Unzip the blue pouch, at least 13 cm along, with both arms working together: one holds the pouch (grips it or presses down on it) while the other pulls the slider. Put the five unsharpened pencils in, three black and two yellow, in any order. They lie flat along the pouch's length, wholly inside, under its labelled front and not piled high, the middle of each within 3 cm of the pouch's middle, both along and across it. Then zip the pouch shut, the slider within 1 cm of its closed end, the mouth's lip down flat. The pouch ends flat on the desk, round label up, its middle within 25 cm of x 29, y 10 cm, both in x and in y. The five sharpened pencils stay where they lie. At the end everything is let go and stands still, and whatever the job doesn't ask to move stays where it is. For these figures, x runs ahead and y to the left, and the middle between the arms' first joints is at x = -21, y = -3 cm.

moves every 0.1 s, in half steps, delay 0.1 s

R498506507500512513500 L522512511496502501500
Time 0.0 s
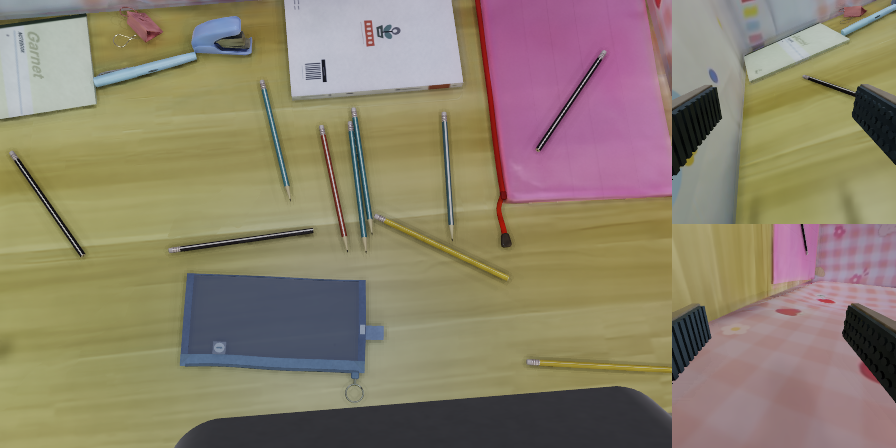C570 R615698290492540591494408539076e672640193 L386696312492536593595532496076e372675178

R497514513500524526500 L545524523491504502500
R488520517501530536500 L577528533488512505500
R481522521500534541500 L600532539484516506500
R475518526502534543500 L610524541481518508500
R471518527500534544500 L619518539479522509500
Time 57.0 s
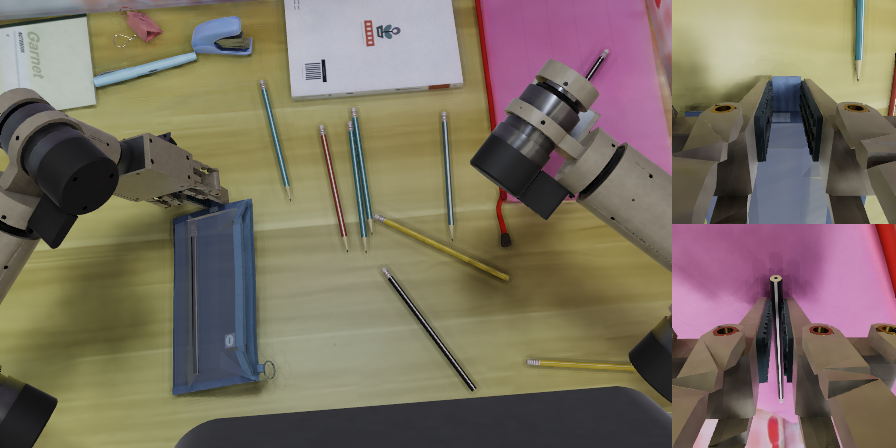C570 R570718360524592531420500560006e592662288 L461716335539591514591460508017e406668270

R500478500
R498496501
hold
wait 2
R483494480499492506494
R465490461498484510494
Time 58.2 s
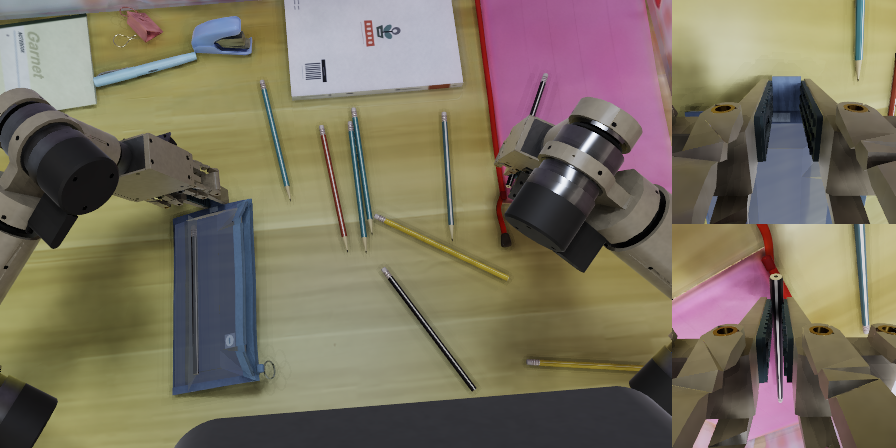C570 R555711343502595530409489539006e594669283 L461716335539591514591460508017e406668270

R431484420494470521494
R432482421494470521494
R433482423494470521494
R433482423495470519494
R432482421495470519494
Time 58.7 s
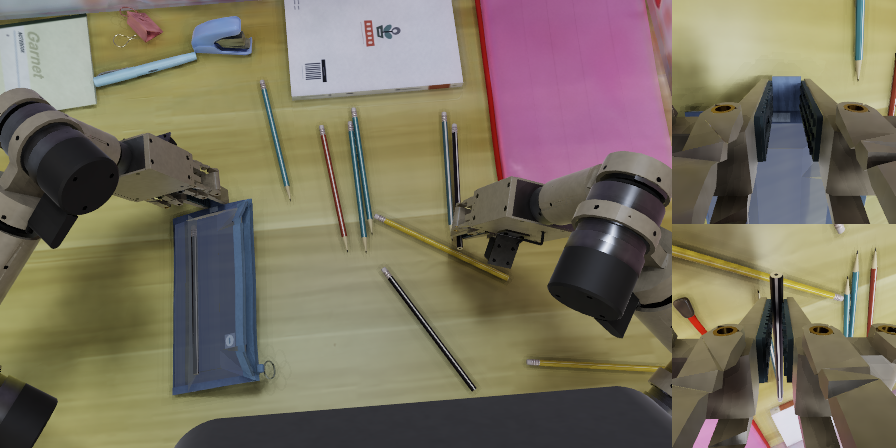C570 R534705319472594520405470510006e590676273 L461716335539591514591460508017e406668270

R432482421494470521494
R433482423494470521495e504508486
R433482423494470521494e508508491
R436484423495470519494
R435482422495470519494
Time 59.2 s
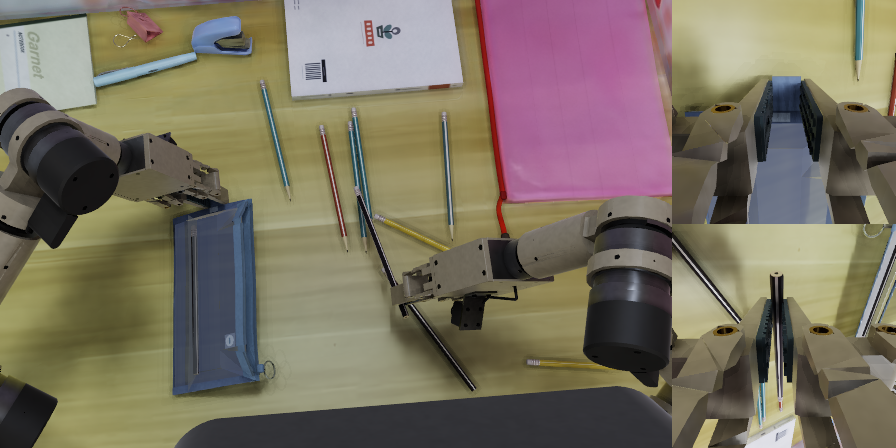C570 R515700297450587503414451484006e588678268 L461716335539591514591460508017e406668270

R435482422494470521494
R440492441496478517494e509504498
R447500458497486513494e515502506
R453516484498498510494
R454526501498508510495
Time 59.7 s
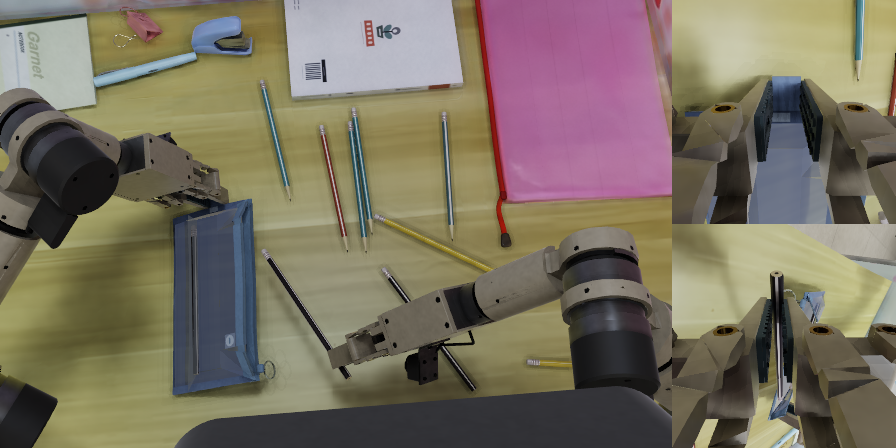C570 R498698282437577489428437471006e587679265 L461716335539591514591460508017e406668270

R454528504499508508494
R453530506498508507494e507504496
R454526507498508507494e509500505
R456526510499508506494
R466520525498506504495
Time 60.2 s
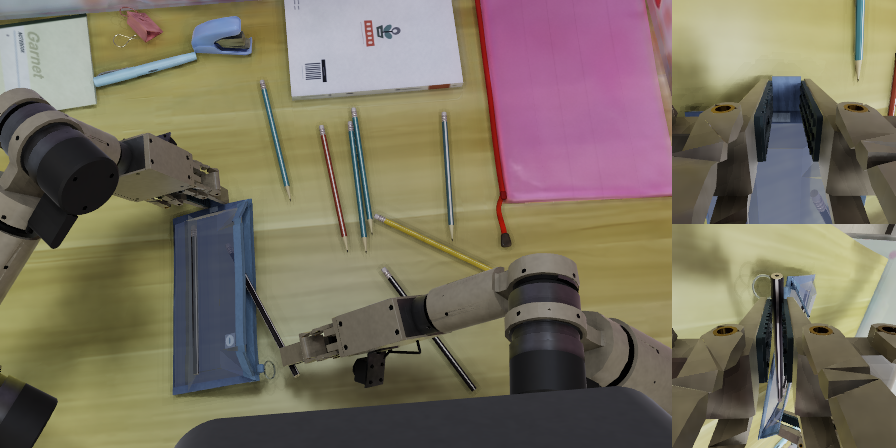C570 R484705284430571493432431477006e588681262 L461716335539591514591460508017e406668270

R476512540498502504494
R481506537e508484538
R487504529500502503495e511484538
R497504518
hold
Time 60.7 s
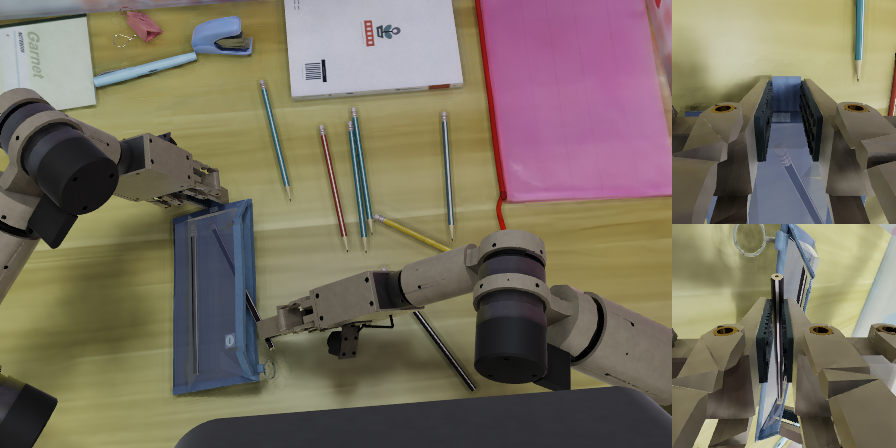C570 R479707292428569494433428480006e588678267 L461716335539591514591460508017e406668270

hold
hold
R500500500500500500514
R500500500500500500510
R500500500500500500507
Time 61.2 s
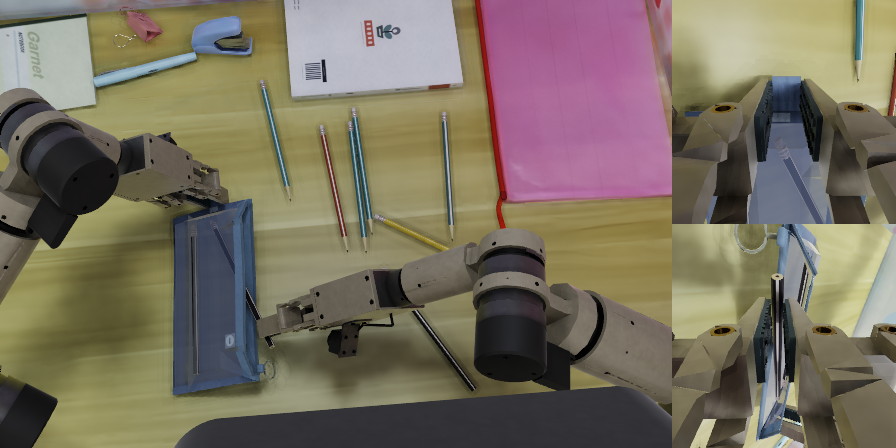C570 R479707292428569494433428480012e588678267 L461716335539591514591460508017e406668270

hold
hold
hold
hold
R500498500
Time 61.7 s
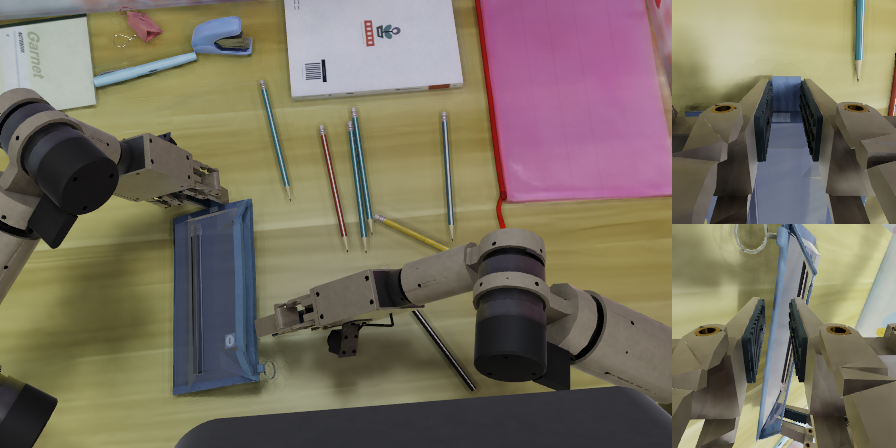C570 R479707292428569494433428480015e588678267 L461716335539591514591460508017e406668270

hold
R502498499e514492520
R508492501e519492526
R515490503
R528476503
R541462505
